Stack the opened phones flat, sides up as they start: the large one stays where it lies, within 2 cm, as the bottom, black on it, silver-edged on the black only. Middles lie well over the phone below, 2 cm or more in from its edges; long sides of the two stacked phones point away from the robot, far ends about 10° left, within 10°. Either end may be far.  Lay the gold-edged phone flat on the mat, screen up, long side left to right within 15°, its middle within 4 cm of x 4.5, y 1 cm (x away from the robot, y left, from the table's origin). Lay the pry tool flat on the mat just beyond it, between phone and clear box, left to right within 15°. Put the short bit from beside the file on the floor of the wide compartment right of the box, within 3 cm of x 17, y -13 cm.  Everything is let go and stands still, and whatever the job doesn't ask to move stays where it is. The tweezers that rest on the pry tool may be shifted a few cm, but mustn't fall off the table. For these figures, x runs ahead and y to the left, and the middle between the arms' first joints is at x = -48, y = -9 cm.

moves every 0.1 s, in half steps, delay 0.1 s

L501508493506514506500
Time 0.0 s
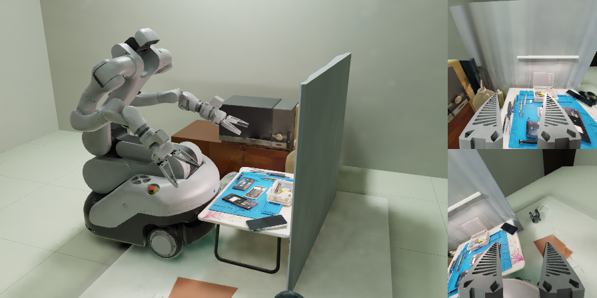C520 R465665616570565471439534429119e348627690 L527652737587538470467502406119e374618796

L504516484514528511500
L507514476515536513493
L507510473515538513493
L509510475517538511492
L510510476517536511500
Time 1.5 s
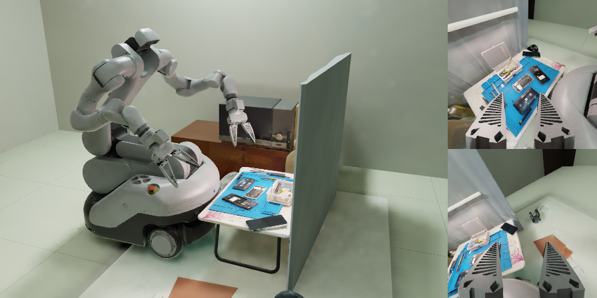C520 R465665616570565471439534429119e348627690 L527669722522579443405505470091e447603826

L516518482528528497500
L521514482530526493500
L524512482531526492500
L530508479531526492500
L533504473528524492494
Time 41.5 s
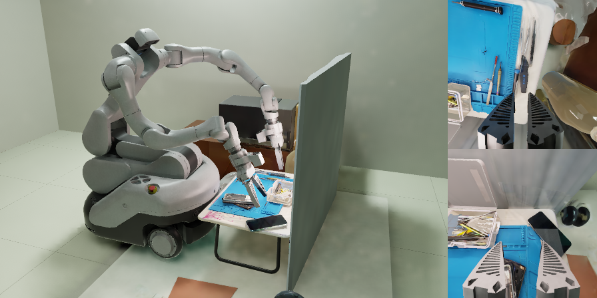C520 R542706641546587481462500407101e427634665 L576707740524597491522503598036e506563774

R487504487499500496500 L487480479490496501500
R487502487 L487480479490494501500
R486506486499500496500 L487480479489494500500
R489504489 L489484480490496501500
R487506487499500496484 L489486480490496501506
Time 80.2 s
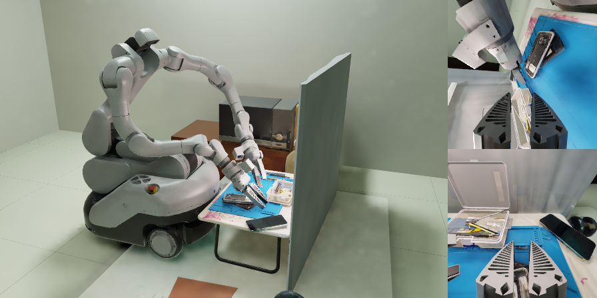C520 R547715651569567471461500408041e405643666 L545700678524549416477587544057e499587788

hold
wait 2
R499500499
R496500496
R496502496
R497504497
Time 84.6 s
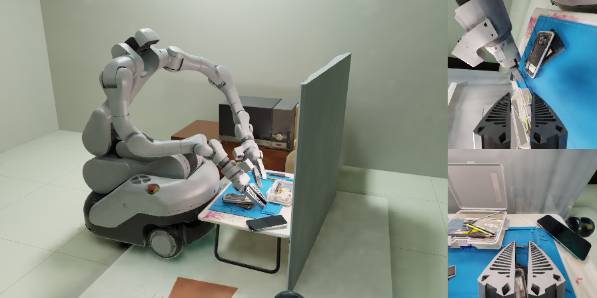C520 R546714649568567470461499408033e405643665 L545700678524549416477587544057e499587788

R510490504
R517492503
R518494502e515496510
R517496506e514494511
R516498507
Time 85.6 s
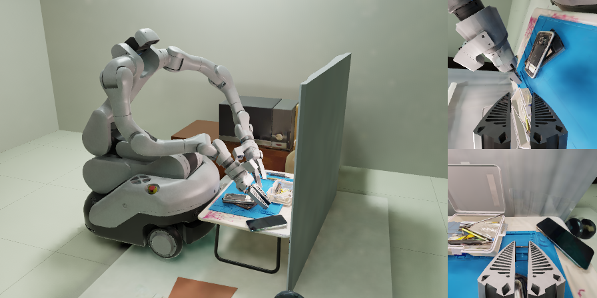C520 R550714646568567470460499408033e409642666 L545700678524549416477587544057e499587788

R513498504
R514496506
R514496506
R514496506
R514498503
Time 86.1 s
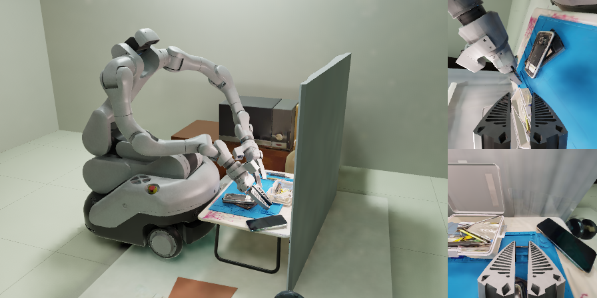C520 R551714646568567470460499408033e410642665 L545700678524549416477587544057e499587788

R513496504
R513498504
R511498506
R511500506
R511498506
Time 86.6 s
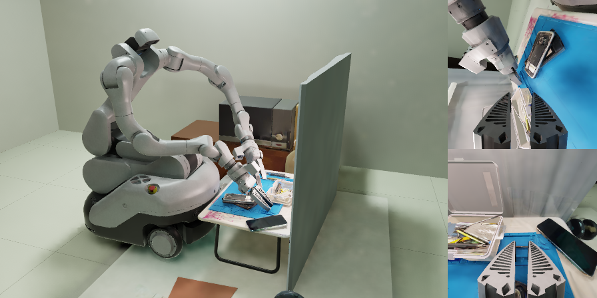C520 R553715645568567470460500408033e412641665 L545700678524549416477587544057e499587788

R508498506
R508498506
R507498507
R506498506
R504498507
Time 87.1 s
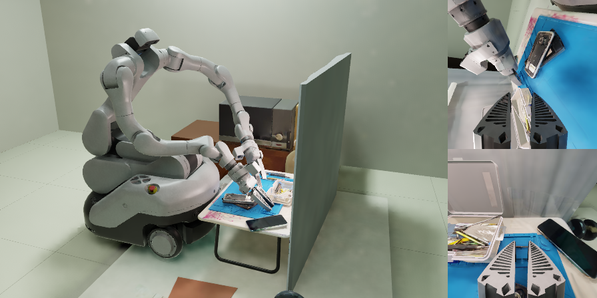C520 R553716645568567471460500408033e412641665 L545700678524549416477587544057e499587788

R504498507
R504498507
R503498506
R503498506
R501498504
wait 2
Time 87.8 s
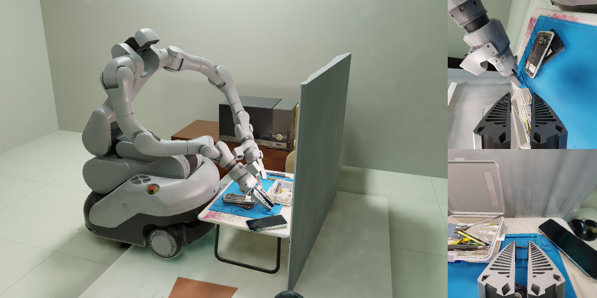C520 R554716646568567471461500408033e413641665 L545700678524549416477587544057e499587788

hold
R503500503
R503500506
R501502504
R501502501500500500506
R501502499500500500506
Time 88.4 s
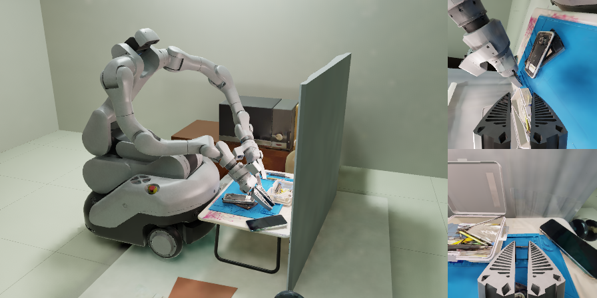C520 R554716647568567471461500408033e413641666 L545700678524549416477587544057e499587788

hold
hold
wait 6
R497496500
R496492501
R487488501
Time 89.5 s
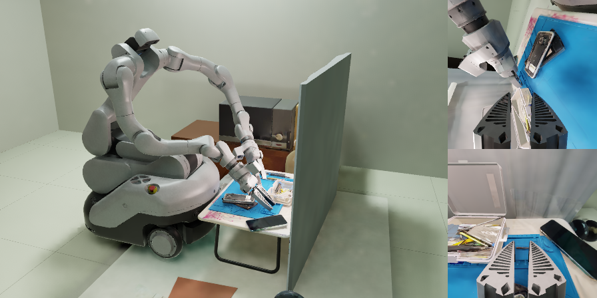C520 R555714647569566471461501408037e413641666 L545700678524549416477587544057e499587788

R475488500
R472488497
R470490496
R470490496
R470492496
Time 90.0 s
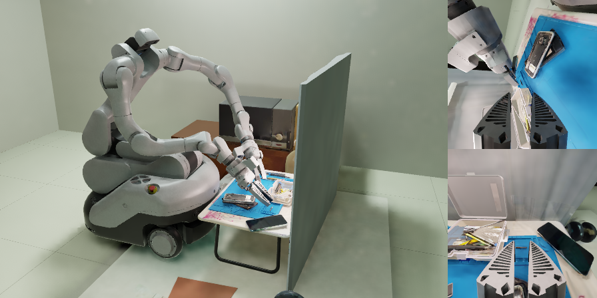C520 R551709646569566471461500408037e409642665 L545700678524549416477587544057e499587788

R480500497
R487506498
R492508500
R492508500
R492508500
R492508500
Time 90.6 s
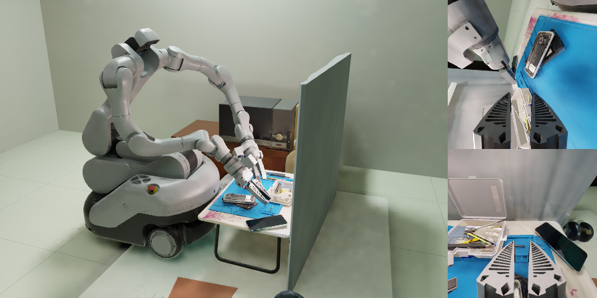C520 R549707646569566471461500408037e407643665 L545700678524549416477587544057e499587788

R493506499
R496504499
hold
hold
hold
R494494491499498501516 L504498507501502499496
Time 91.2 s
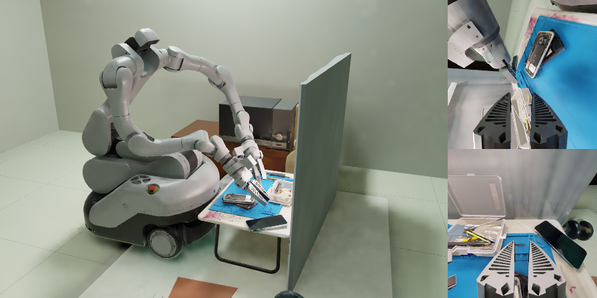C520 R548708646569567471461500408037e406643665 L545700678524549416477587544057e499587788

R489488483500494503516 L507496516504504499500
R487484479500492503509 L508496523509504497500
R487482479500490503500 L508496523509504497500
R489484480500490503500 L508494520509502497500
R489484477500492503500 L508494520509502497500
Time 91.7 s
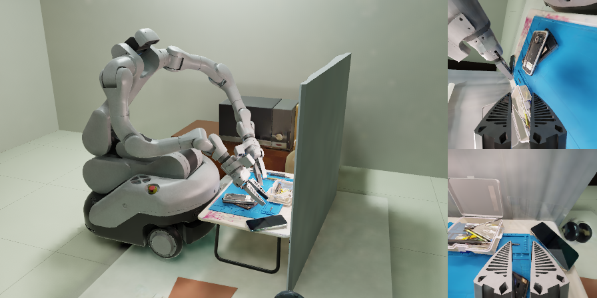C520 R546705642569568475466500406052e405644660 L546700682523553418479585549053e499584789

R489484480500492503500 L510494521509504497500
R493488487499494501500 L511496517506502497500
R494492486499490501520 L508494520507502499494
R496492484501486504520 L508496526511504497494
R496490473500486506511 L511492528511506497500
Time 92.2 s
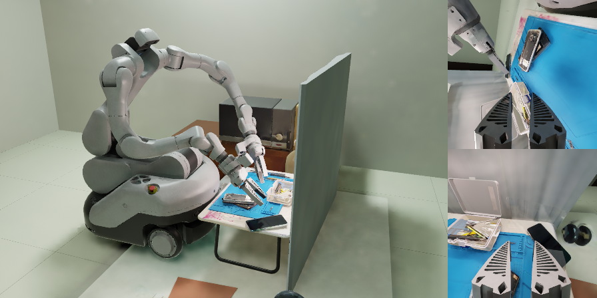C520 R543703638568570481473499404066e404644653 L548699686522558422482582555049e499580791

R500486475499486504500 L511492528511506497500
R500486475500484503500 L513492530511504497500
R502488482499490501500 L508492520509502497500
R502488476499490501520 L507494518509504497494
R502490482500488503520 L508496526509504497494
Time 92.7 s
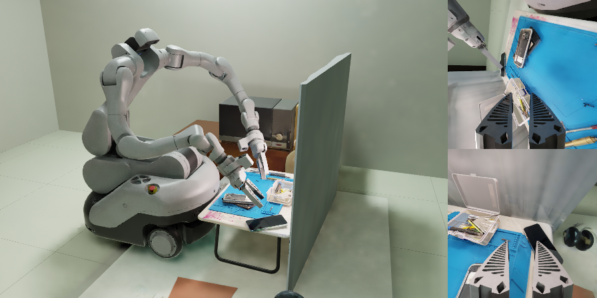C520 R541702633567573488484499401076e404642643 L550698692521564426485577563046e499576794

R500488472497488503511 L511494528509504497494
R500490475500488503500e505482442 L510494527510504499500
R500492477500488503500e505480442 L511494523509504497500
R504490473499490501500 L510494521509504497500
R504490482499492501500 L507498518507502499500
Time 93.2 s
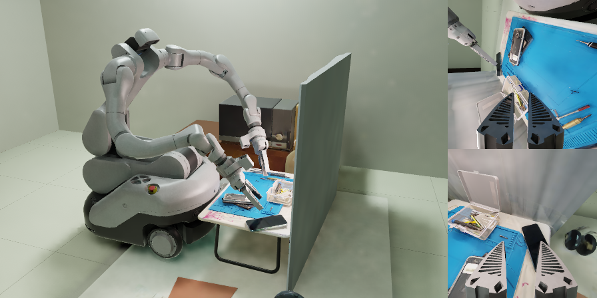C520 R540701628565575496495499400090e405639632 L552697698520569430489572568038e499572795

R504494490 L507496516506502497494
R504498499 L504498516506502497494
R503498503 L503498514507502499500
R504498504 L503498511506502500500
R504498504e499494484 L503496511504502499500
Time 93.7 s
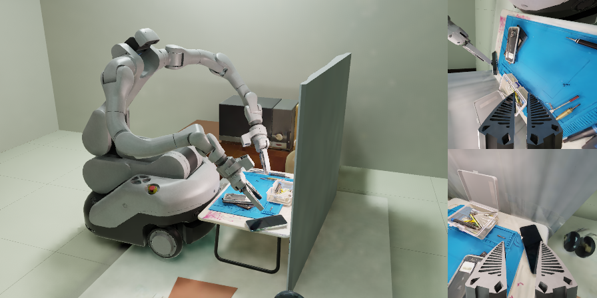C520 R540700626565576497497498400090e406638628 L553696701520572434491569572032e498570796

R504498504e499492482 L504498513
R506494489 L503498511504502499500
L501498510
L501498510504502499500
L501500510
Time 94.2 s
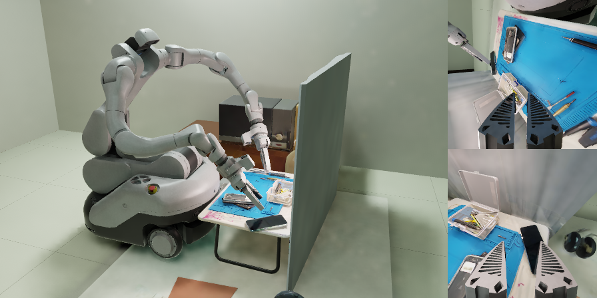C520 R540700627565576497497498400090e406637627 L554696703520574436492567574032e498569796

L503498509503502500500
L501500510503502500500
L503500511504502499500
Re497494486 L501500510
Re497494486 L501498507504502499500
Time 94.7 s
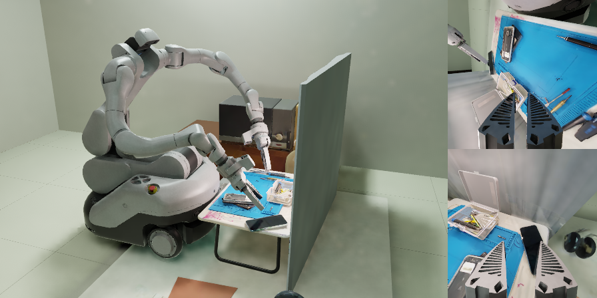C520 R540700627565576497498498400090e406637626 L555696705520575437493565576032e498568797

R501496493 L500500508
L500498508503502500500
L499500507
L503500506
L501500504
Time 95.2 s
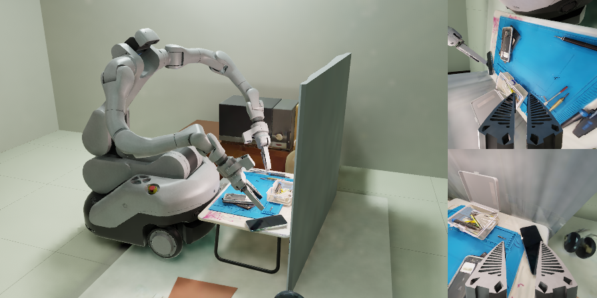C520 R540700626565576497497498400090e406636625 L555695706519576438494564577032e498567797

hold
hold
hold
hold
L504516513510504499500e504500490
L521550550530514493500e519500465
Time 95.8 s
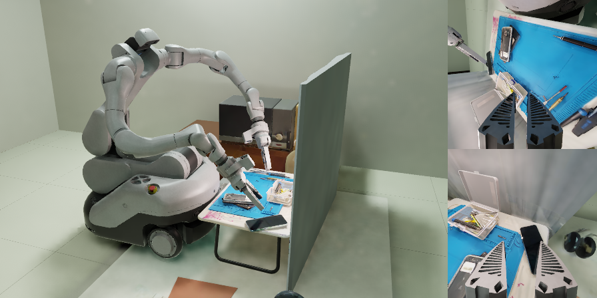C520 R540700627565576497497498400090e406636624 L555695707519576438494564577032e498567797

L550574591555526488500e533502431
L581572625571530484500e539502408
L601546634574528481500e535504398
L598516622567522482500e525502408
L572494575544514488500e515502438
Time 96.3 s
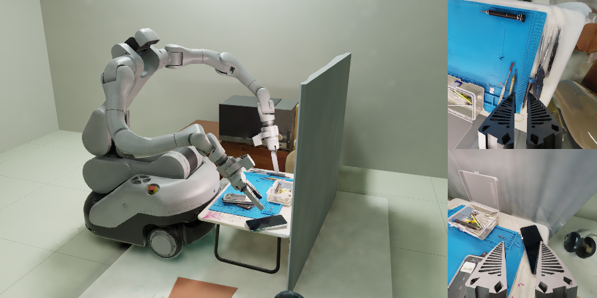C520 R540700627565576497497498400090e406636624 L572711736522596483518514597032e505568780

L531492523517506494500e506500472
hold
hold
L500498494
L500498494
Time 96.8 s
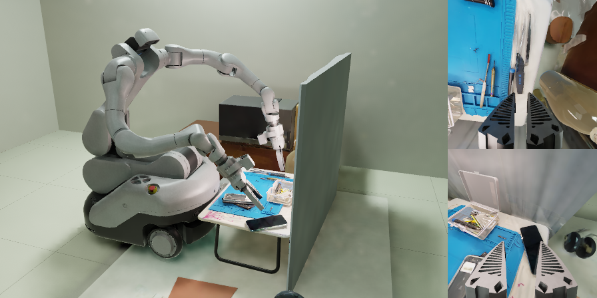C520 R540700627565576497497498400090e406636624 L578710743525597495523499597032e506568773

L501498496
hold
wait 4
L501520496
L503540492500502500500
L497544491
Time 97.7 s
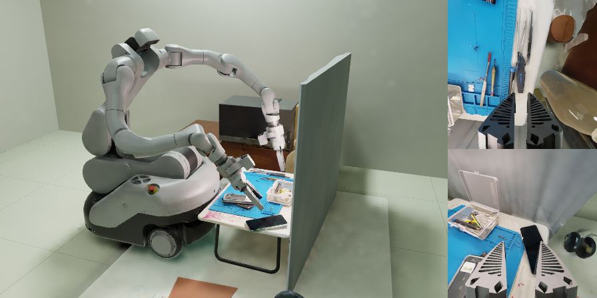C520 R540700627565576497497498400090e406636624 L579712742525597494522500598032e507569772

L496536499
L497524503
L494520500
L493514499
L492512497
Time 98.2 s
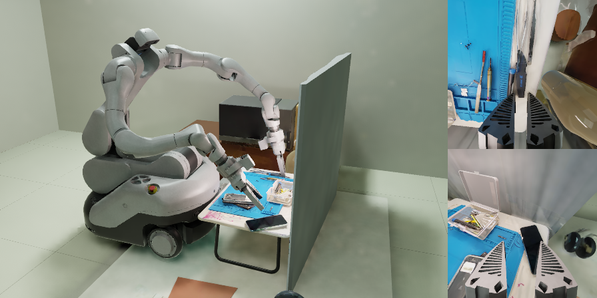C520 R540700627565576497497498400090e406636624 L580717742526597495522500597032e507574768

L493510496499502501495
L492508494499502501495
L492506497500502503492
L492506500501502501492
L493506501501502501492
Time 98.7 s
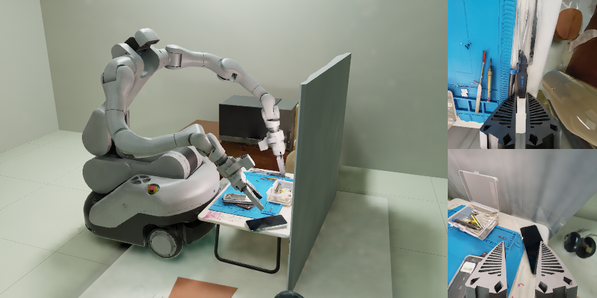C520 R540700627565576497497498400090e406636624 L579718741525597494523500597022e507574767

L494504500500500500492
L494504500499500501495
L496504501499500501492
L496504501500500503495
L496504501501500501495
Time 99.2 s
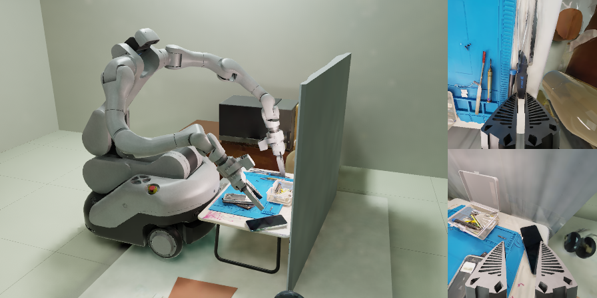C520 R540700627565576497497498400090e406636624 L579718741525597494523500597018e507574768

L496500501500500500506
L496498501
L496492501
L497488500
L503482500499500496500
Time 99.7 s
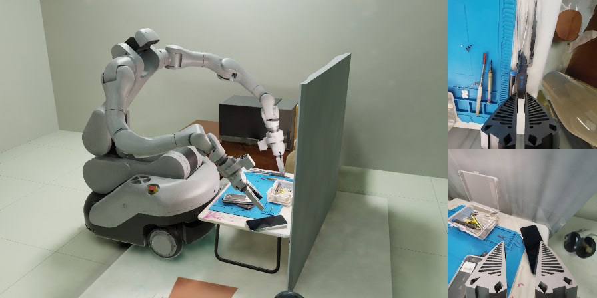C520 R540700627565576497497498400090e406636624 L578718742525597494523500597018e506573769

L504480499497500489500
L510476499496500482500
L511472497493500476500
L513468499492498472500
L510468501492498472500
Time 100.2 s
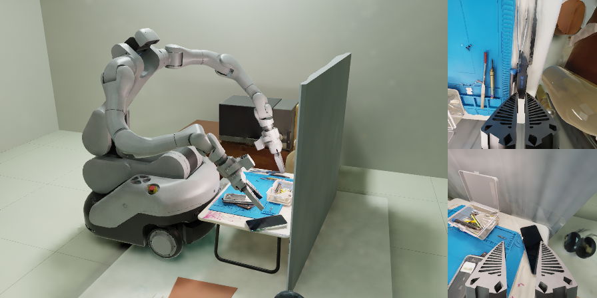C520 R540700627565576497497498400090e406636624 L579713741538592491524499597018e504570781

L508468500492498472500
L510470501492498472500
L520480500493498476500
L531488500494498483500
L542494495497500491500
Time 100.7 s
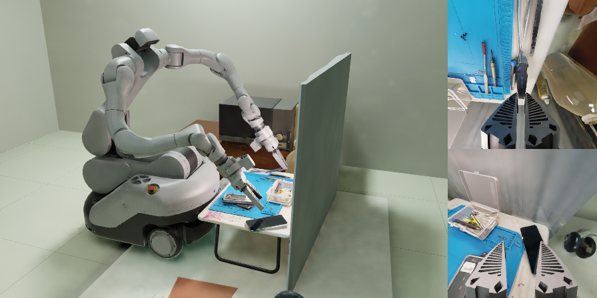C520 R540700627565576497497498400090e406636624 L582707740557581486523500597018e500570793

L548496492
L535498490
L524500493503500503500
L521498493503500506500
L524494490
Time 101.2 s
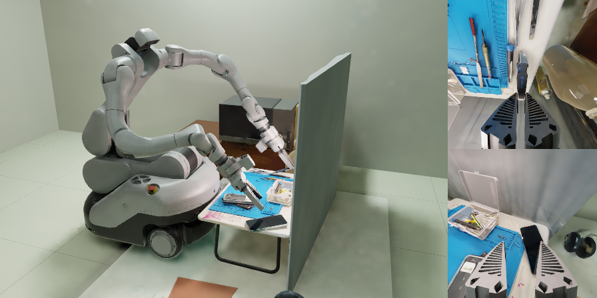C520 R540700627565576497497498400090e406636624 L590707739559579486523500597018e501572789

L521494493500500503500
L517486494501500510500
L518474496503500517500
L518474493503500511500
L511486494
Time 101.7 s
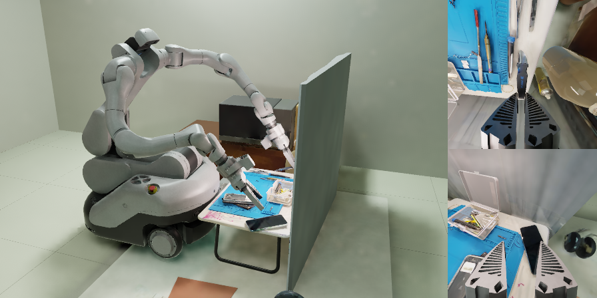C520 R540700627565576497497498400090e406636624 L594704738552585488523500597018e504569783

L503496497
hold
hold
hold
hold
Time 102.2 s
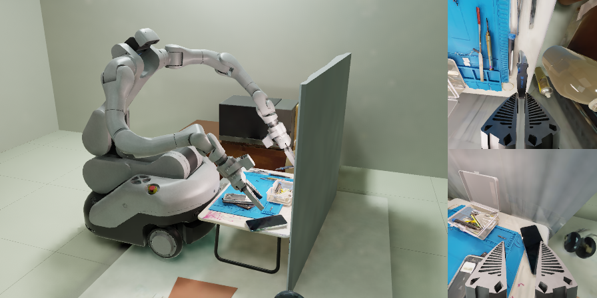C520 R540700627565576497497498400090e406636624 L595703738551585488523500597018e504568782

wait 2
L483504486496486501500
L465506473493470504500
L454510467491462506500
L454512467493462504500
L454514467493462504500
L452514466493462507500
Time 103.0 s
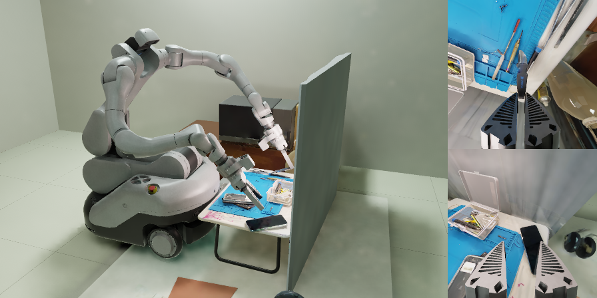C520 R540700627565576497497498400090e406636624 L587704730550586496495507600018e504570781

L451514467493462507500
L452514466491462506500
L451514467491462506500
L452514469494462506500
L452514469494462506500
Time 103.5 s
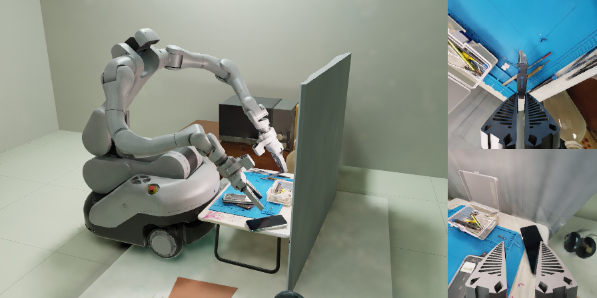C520 R540700627565576497497498400090e406636624 L578705722546589505465513593018e505575776

L455514469493462507500
L458514471493460507500
L462512476491460506500
L462514476491460506500
L463514480494460506500e499510450
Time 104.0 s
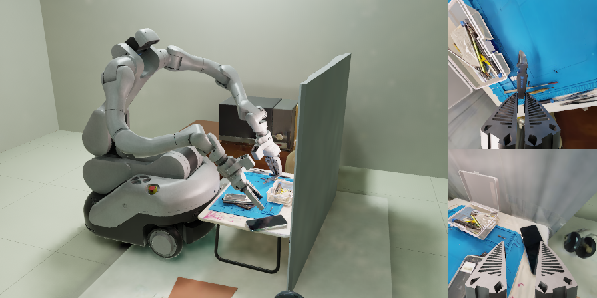C520 R540700627565576497497498400090e406636624 L568707713537592513433517572018e506581765

L455516469494464506500e496510439
L457510453494466503500
L466508460496476501500
L466518466496474504500
L469522466493466507500
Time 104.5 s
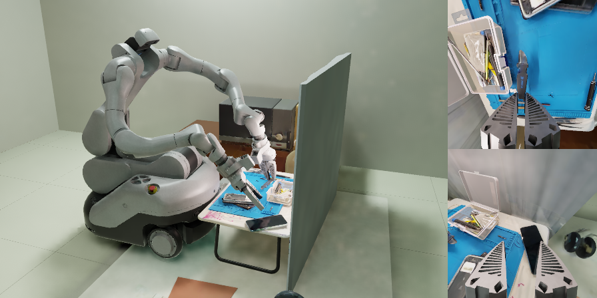C520 R540700627565576497497498400090e406636624 L560709704529594517415517549018e504584753

L475530472494472506500
L482536484499482504500e485514450
L492530494500492503500e490506465
L503512497
L503506500
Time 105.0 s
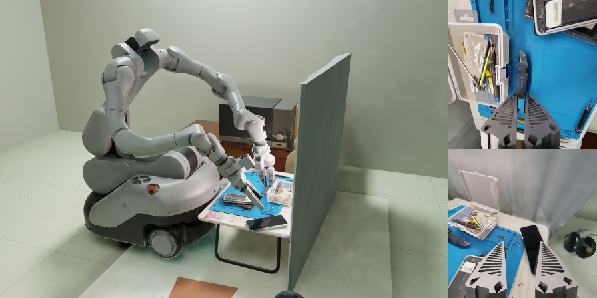C520 R540700627565576497497498400090e406636624 L556715700522596518407515533018e501588743

L499508501
L497508503501500499514
L496506501500500500511
L496504504501500501507
L499502504
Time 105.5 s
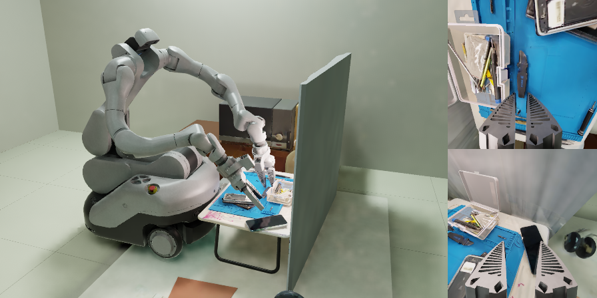C520 R540700627565576497497498400090e406636624 L557716699523596518407516534028e501588742

L497502503
hold
L497496503
L497492503
L500478503
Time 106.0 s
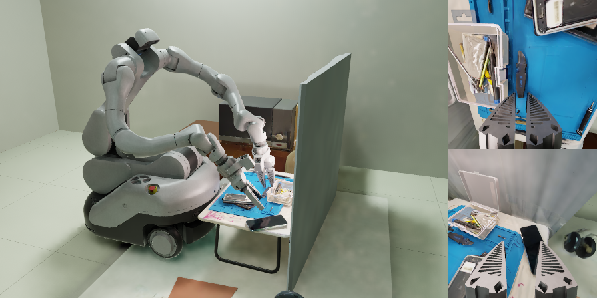C520 R540700627565576497497498400090e406636624 L556716699523596518407515534028e501588742

L499470504
L497452506
L497438508
L503456506e511462511
L507482504e506478500
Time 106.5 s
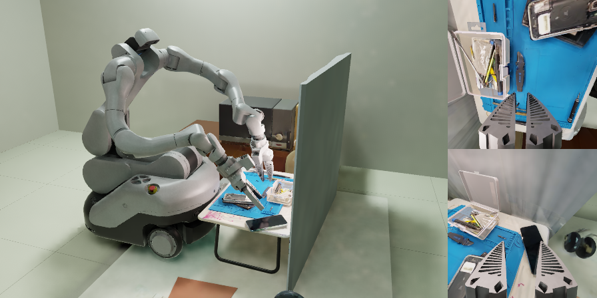C520 R540700627565576497497498400090e406636624 L554708699522596519407515535028e503583746

L511492500
L506494500
L503498500
L504498501
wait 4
L507500513e503496509
L522498545501502504500e510484530
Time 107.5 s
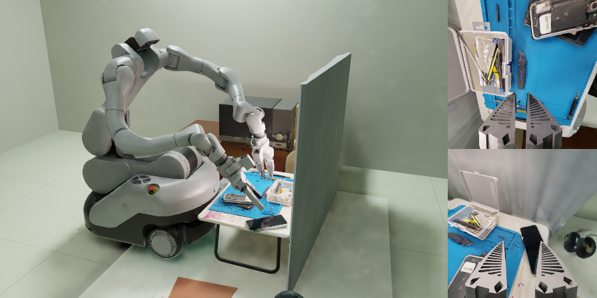C520 R540700627565576497497498400090e406636624 L555706700523596519407515534028e504580747

L538496587500506508500e515468561
L546490621497506514500e518452586
L543482638494504517500e512444603
L529474637487500518500e502440613
L508472622481498518500e492442614
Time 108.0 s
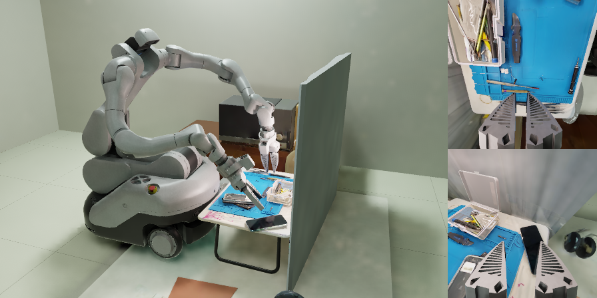C520 R540700627565576497497498400090e406636624 L561705726512598517407505537028e507571763

L498468595476496515500e485450605
L491472562477496511500e481462583
L494478534484498507500e485478554
L499488510493500501500e494490523
L497496500
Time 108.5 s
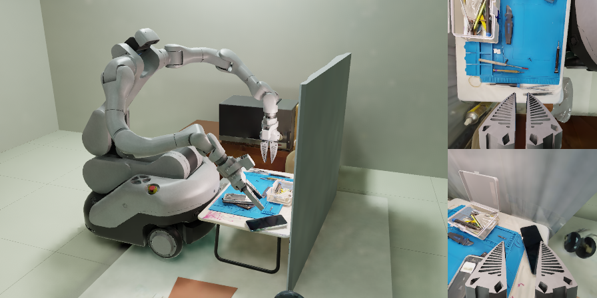C520 R540700627565576497497498400090e406636624 L560700744501600502406500534028e504562783

L497498497
hold
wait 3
R506504506500498500500e504498496
R518510516501490501500e517488483
R532518519503482503500e534472466
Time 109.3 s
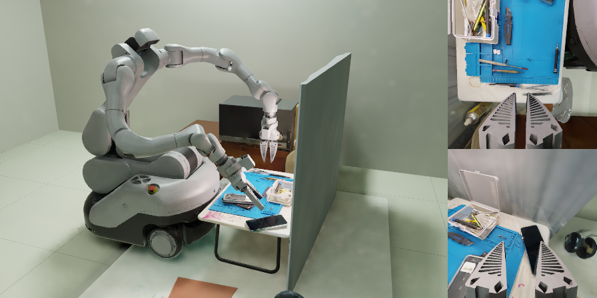C520 R541700627565576497498498400090e406636624 L560700744501600501406500534028e504562784

R541520499503478503500e546458452
R541516468501478504500e551446444
R533508431497480506500e550440442
R528498405493486504500e541440445
R519492405494492503500e530448456
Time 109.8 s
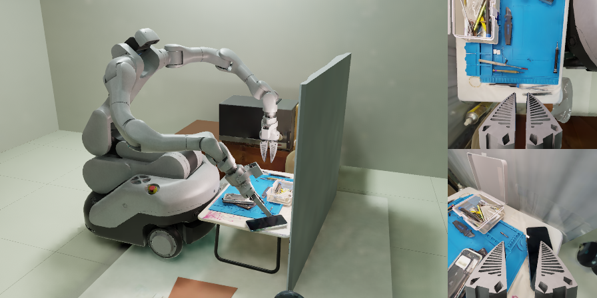C520 R546709627559580513519502402090e416626613 L560700744501600501406501534028e504562784

R513486428e519464470
R510486462e509484486
R504494490
hold
hold
